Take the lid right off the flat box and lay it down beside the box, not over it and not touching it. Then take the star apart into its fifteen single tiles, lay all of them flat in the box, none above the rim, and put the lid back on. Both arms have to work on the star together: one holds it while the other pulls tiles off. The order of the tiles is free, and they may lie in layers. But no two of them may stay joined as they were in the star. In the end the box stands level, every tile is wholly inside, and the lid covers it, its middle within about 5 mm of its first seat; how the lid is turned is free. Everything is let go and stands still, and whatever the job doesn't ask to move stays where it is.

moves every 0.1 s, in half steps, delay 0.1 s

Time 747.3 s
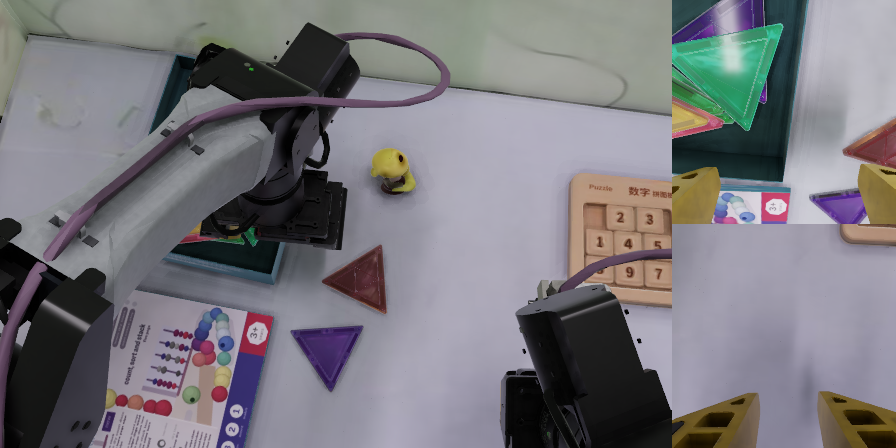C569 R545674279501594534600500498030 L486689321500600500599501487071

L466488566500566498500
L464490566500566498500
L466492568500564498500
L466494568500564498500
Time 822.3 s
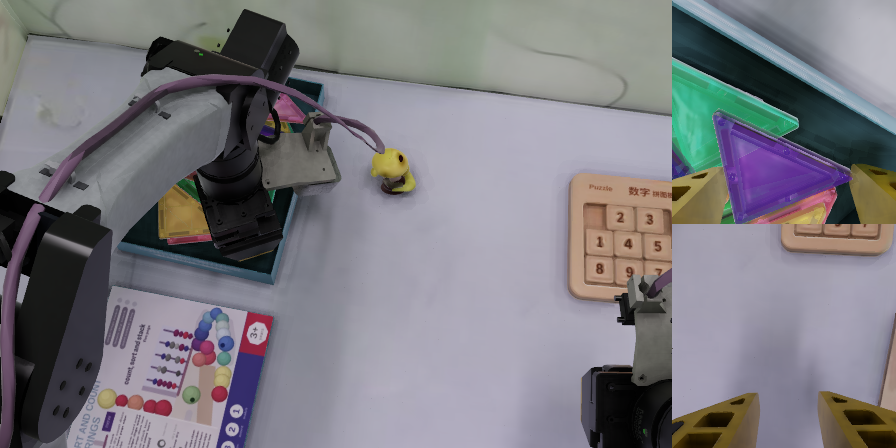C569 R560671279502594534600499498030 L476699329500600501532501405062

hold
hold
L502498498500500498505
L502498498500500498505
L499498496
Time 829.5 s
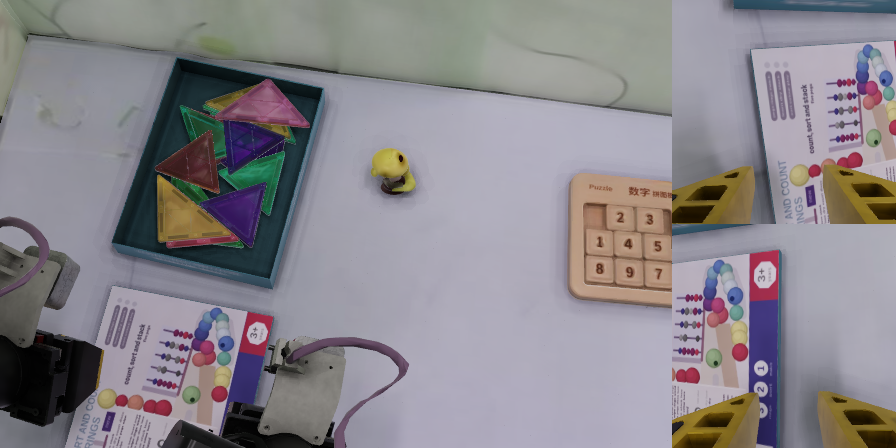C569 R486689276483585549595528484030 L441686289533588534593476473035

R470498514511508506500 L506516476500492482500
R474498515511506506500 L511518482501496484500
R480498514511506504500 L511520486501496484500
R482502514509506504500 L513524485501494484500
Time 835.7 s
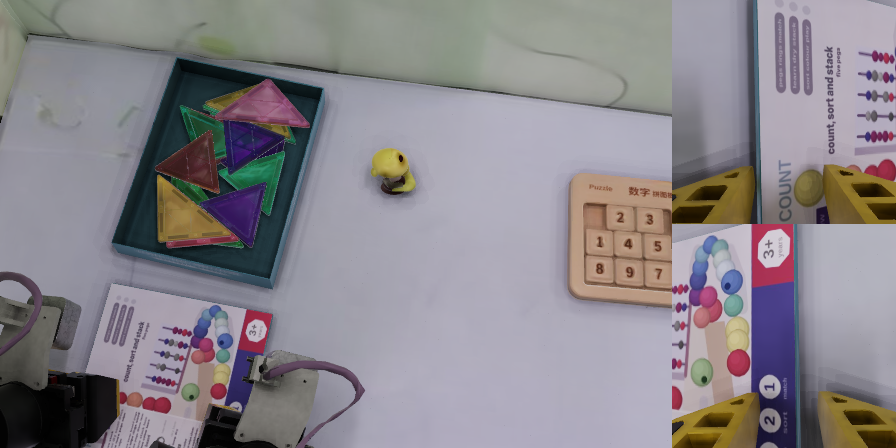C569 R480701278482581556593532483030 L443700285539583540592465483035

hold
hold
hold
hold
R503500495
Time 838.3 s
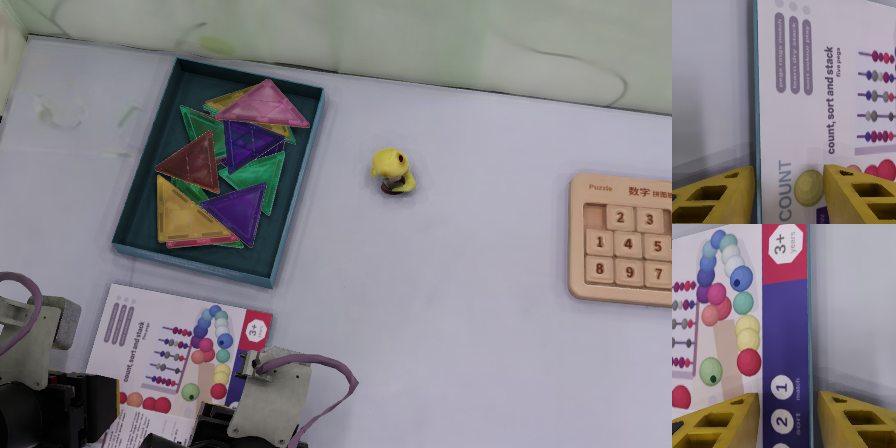C569 R479701278481582554593533483030 L443700285539583540592465483035

R498502502
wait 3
R488498502501500504500 L507500495500500498500
R476492505502500508500 L517500491497502494500
R467486507503500514500 L522502486494502491500
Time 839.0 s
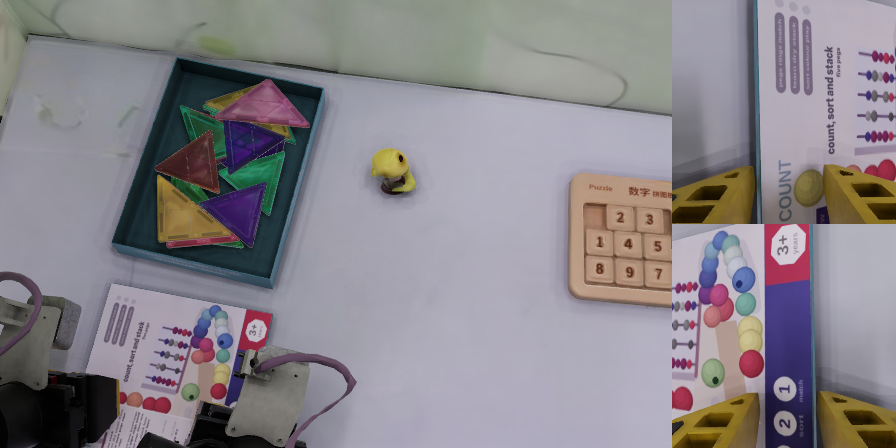C569 R478701279481582554593532483030 L443700285538583540592466483035

R456478506504498520500 L529502480493504487500
R456474506504498520500 L527496482493504485500
R454468507504498520500 L526490485493504485500
R455456509504498520500 L526480487493504485500
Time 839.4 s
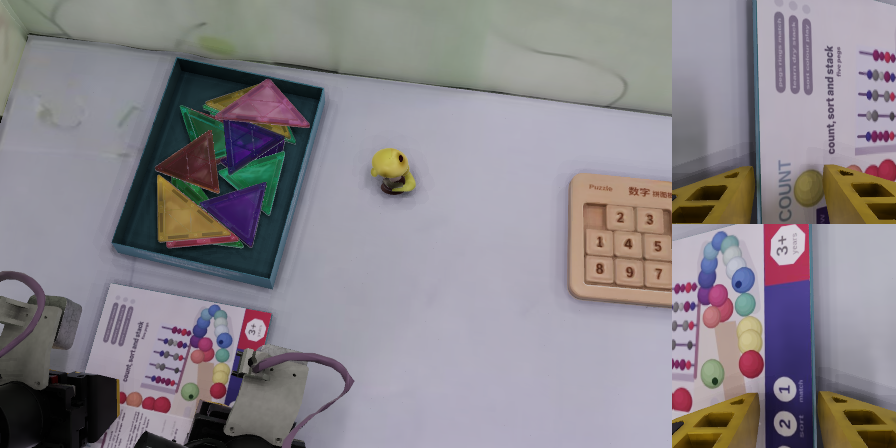C569 R478701279482582554593532483030 L443700285538584540593466483035

R453444509504498520500 L524470487495504485500
R453428511504500522500 L525456491497504486500
R451412512507500523500 L523444493499504486500
R454398515507500525500 L524434497502502487500
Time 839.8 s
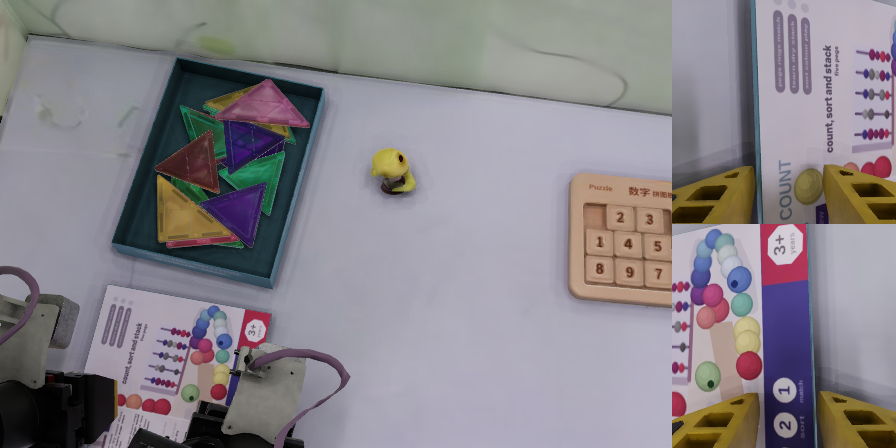C569 R478699278485584552594528482030 L443696285538584538592465484035

R459384520507500527500 L528428497499504486500
R465378529509500527500 L531430504499504486500
R466378537509498527500 L533436512497504486500
R469386551511498524500 L534444528495504487500
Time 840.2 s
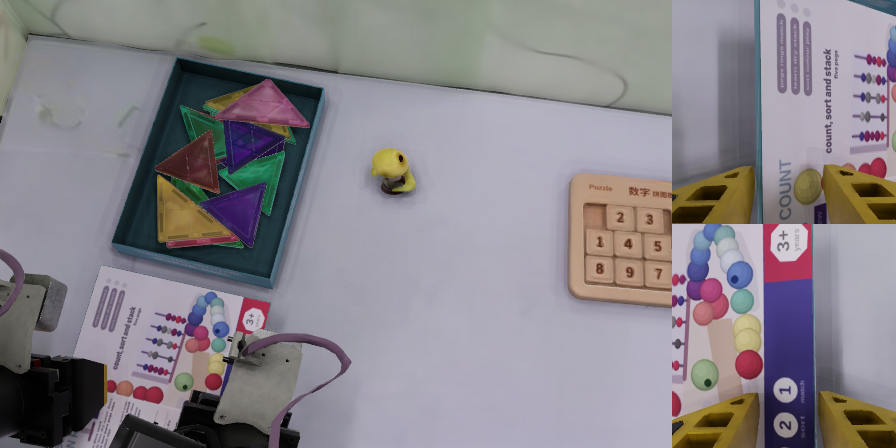C569 R478691280485584552594528482030 L443687287538584540593466482035

R469392561511498524500 L533448543495502487500
R468408576511496526500 L532456561495502487500
R467420584513494526500 L533464573497502486500
R465428592514494528500 L533472583502502487500
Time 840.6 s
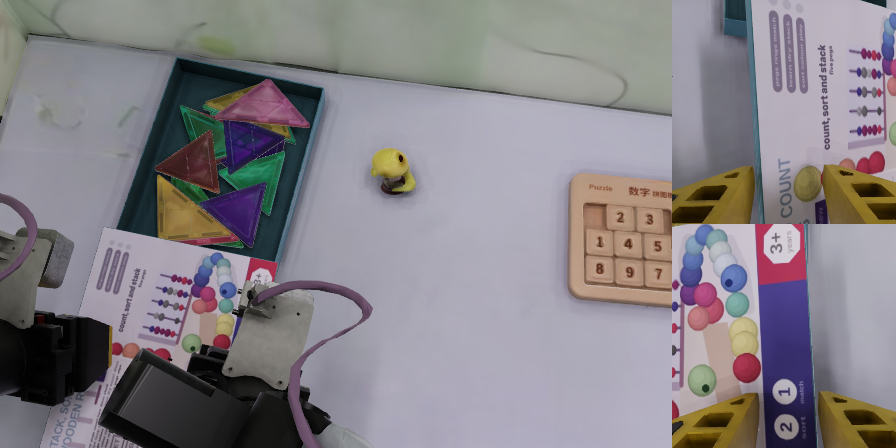C569 R481685288487585551594527479030 L446681294539585536592465481035

R460432599516492528500 L532476592504500489500
R453438581515492526500 L527474578509500492500
R453444581515490526500 L529476584511500492500
R453446585515490526500 L530476590511502492500
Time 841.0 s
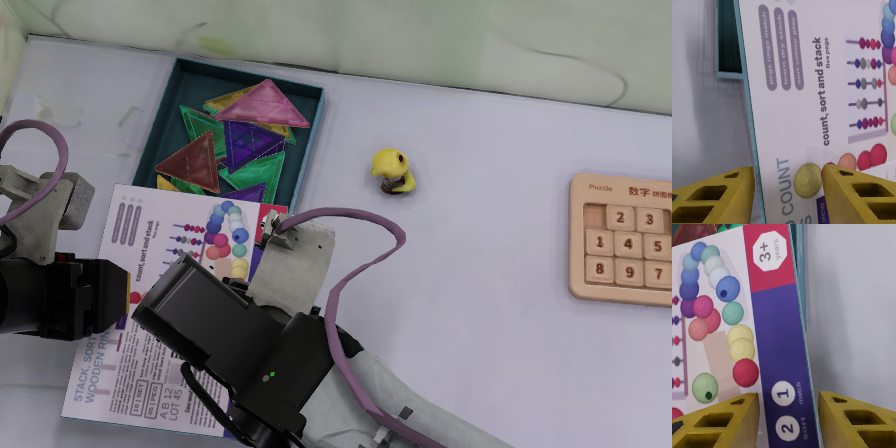C569 R485683301488585551593527477030 L449680305540586532591463483035

R455446582517490525500 L531478586512504489500
R454444588517490525500 L532476592512504489500
R457442592517490525500 L534476593513504491500
R458442586517492525500 L533476587513506491500
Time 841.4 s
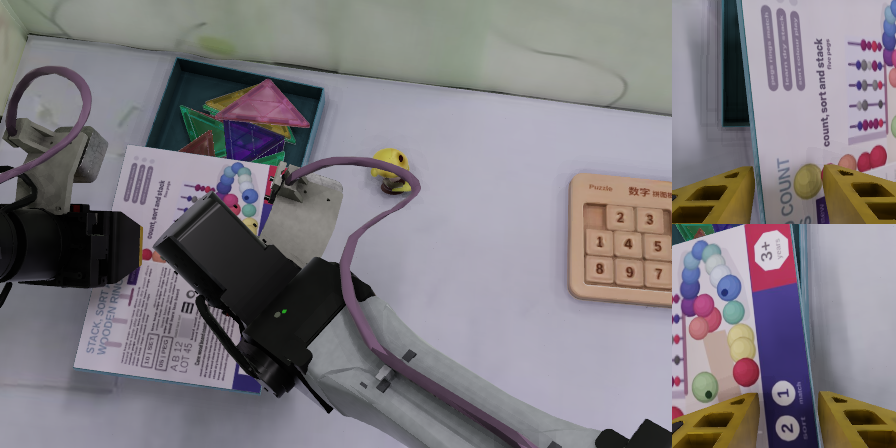C569 R487683312488585551593527477030 L451680316540586532592463483035

R460446587519492523500 L538478590512506489500
R460448589519490523500 L538480592512506489500
R458448575519490523500 L536480579512506489500
R458448579519490523500 L538480578512508489500
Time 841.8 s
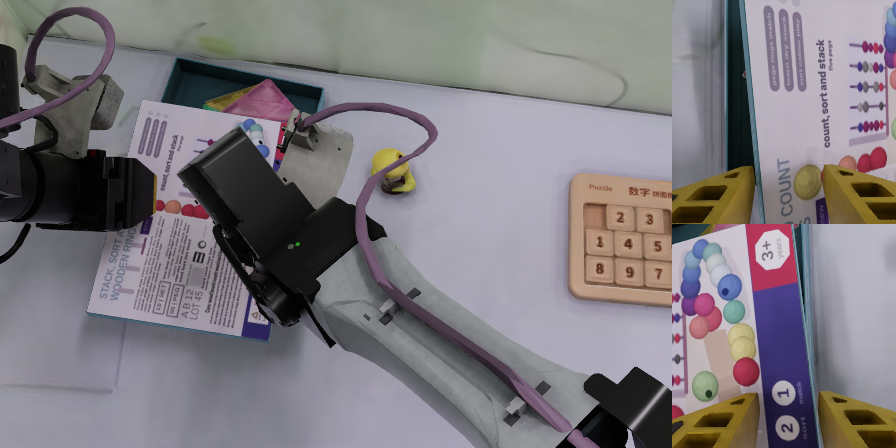C569 R489683323488585551593528476030 L453680328540586532591464482035

R458448579516490521500 L540480580511508492500
R460450585516490521500 L541484586511508492500
R462454577516490519500 L544488577510508490500
R459460559516488519500 L542494557508508488500
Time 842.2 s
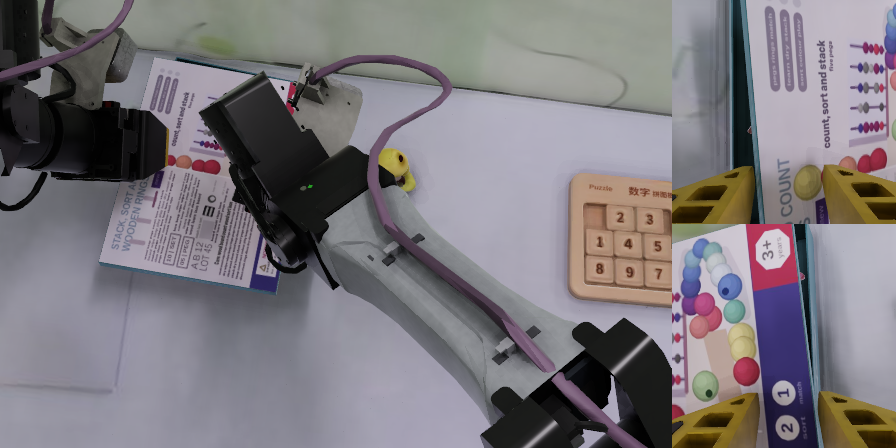C569 R491683335487584552592529475030 L455681340540586533592465481035

R455464550516488519500 L538498548508508488500
R456468535516488519500 L535502532508508490500
R456468527516490521500 L533502522510508490500
R455472521518490521500 L532506516510508490500
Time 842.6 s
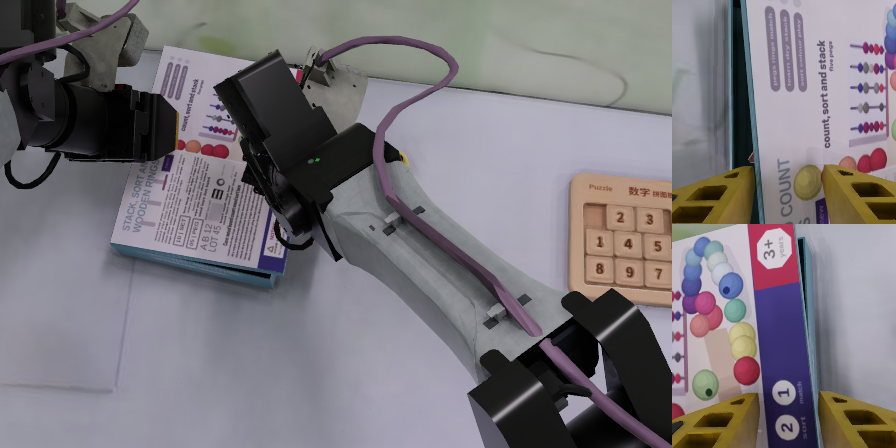C569 R492686338487585551593528476030 L456683343540586532592464482035

R454482517518492521500 L533516510510508490500
R456490513516492519500 L532526506508508488500
R456492515516492519500 L532530506506508489500
R454490517516492519500 L531526510508508490500
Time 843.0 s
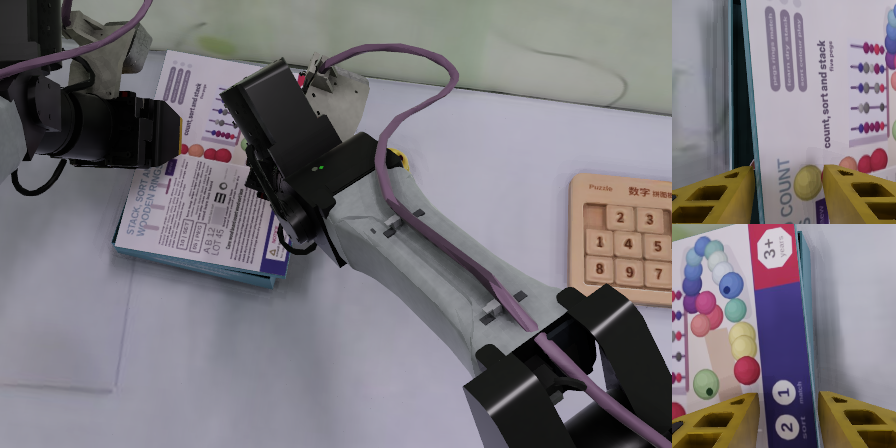C569 R492689338487585552593529476030 L456686343540586533592464481035

R453490519516492519500 L531522512508508490500
R457488519516492519500 L527518513508508490500
R459488518516494517500 L523516516508508490500
R463486517515494515500 L520512517509506492500
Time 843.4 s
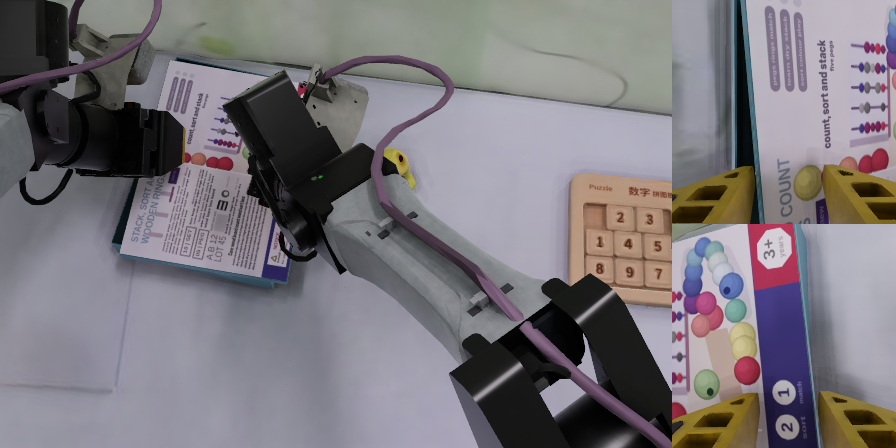C569 R492693338486585552593529477030 L456691343540586533592465482035

R467484517513496514500 L516510517509506494500
R472488514510496510500 L511508516509504494500
R476492511510498508500 L505506517509504496500
R477494509507498507500 L502504520509502496500
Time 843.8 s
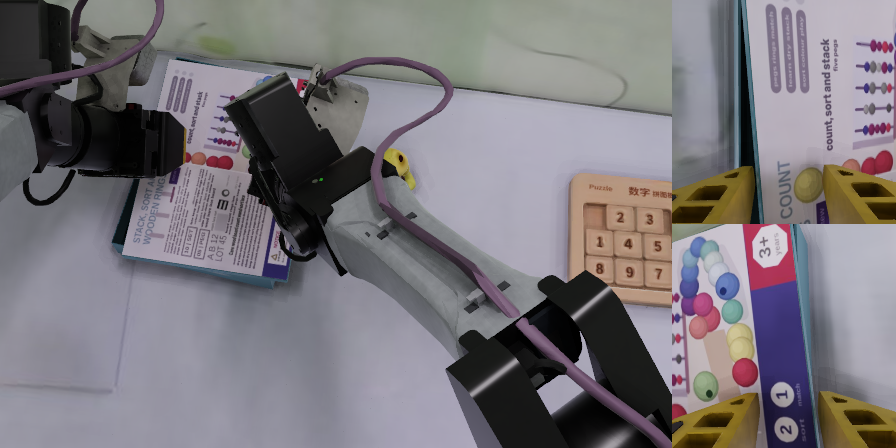C569 R492694339486584553593530477030 L456692344539585534592465481035

R479492508507498505500 L499500525510502498500
R481490508507500505500 L495500525510500498500
R481486508507500505500 L497498525510502498500
R481486508507500505500 L499496525510502498500
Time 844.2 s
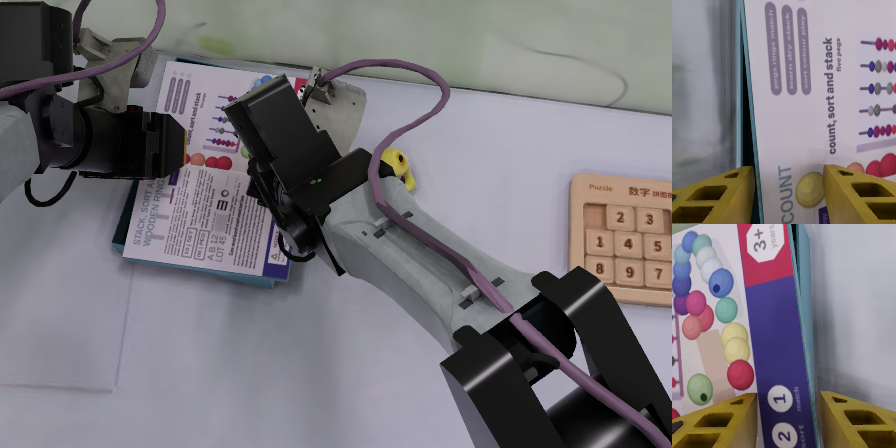C569 R491695339486584553592530477030 L456693344539586533592465482035

R483486507507500505500 L501494526512502498500
R483486507507500505500 L501492526512502498500
R483486507507500505500 L501492526512502498500
R483486507507500505500 L501492526512502498500
R483486507505498505500 L501492524510502498500
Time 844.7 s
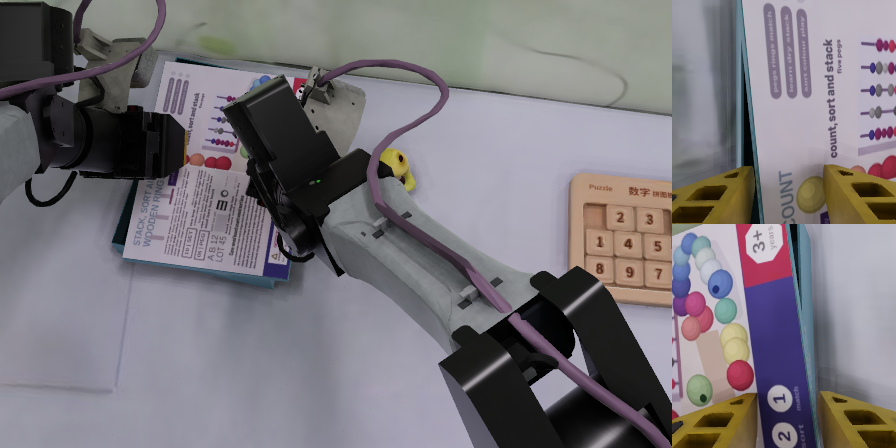C569 R491695339486583553593530477030 L456694345539585534592465481035

R485486507505498505500 L500492520510502498500
R485488505503498506500 L501492514508502498500
R487488505503498506500 L502494508
R489488504 L503494504
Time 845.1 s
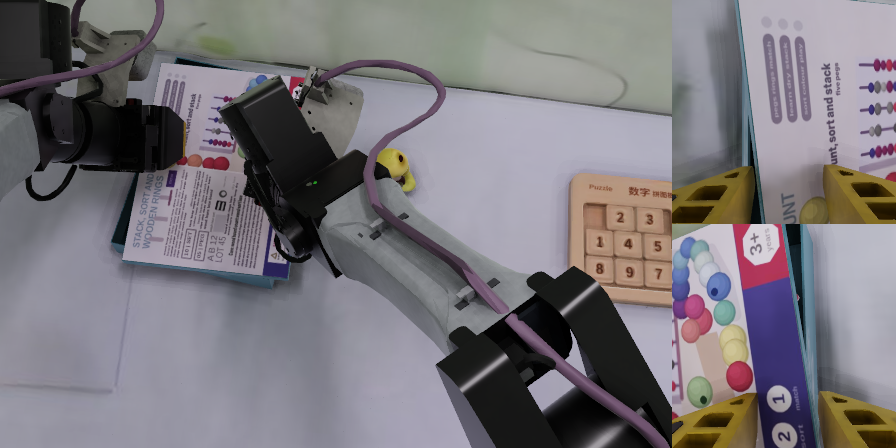C569 R491695340487583554593530477030 L455693347539584537592466480035

R491490504 L504496501
R491490504 L504496499
R493490503 L504496497
R493492503 L506498497
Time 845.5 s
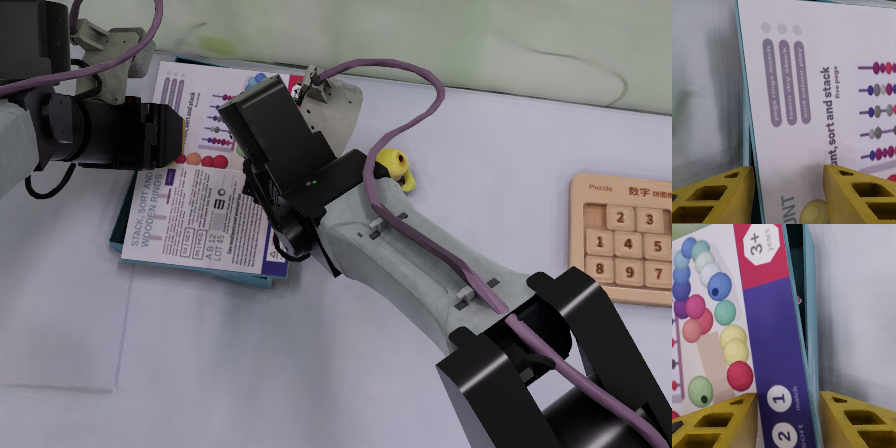C569 R490694340486583555592530477030 L455693348539584538592466480035

R492494502 L506498497
R494494501 L504498497
R496496501 L504498497
R496496501 L504498497
R496496501 L504498497
R496496501 L504498497
R496496501 L504498497
R496496501 L504498497
R496496501 L504498497
R496496501 L504498497
R496496501 L504498501
R494494499 L507496507
R491496498 L510496510
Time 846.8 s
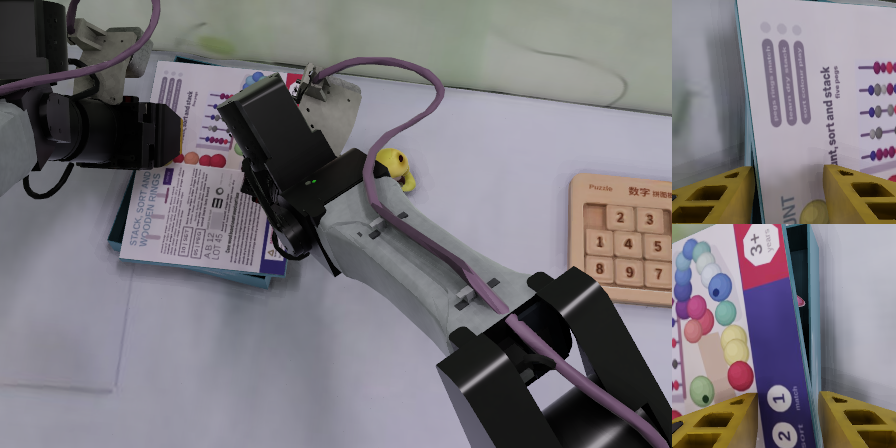C569 R490694340485582555592531477030 L455693348539584538592466480035

R489496498 L513500514
R489500496 L515506513
R491504498 L516516507491500498500
R498504500 L516522499489500498500
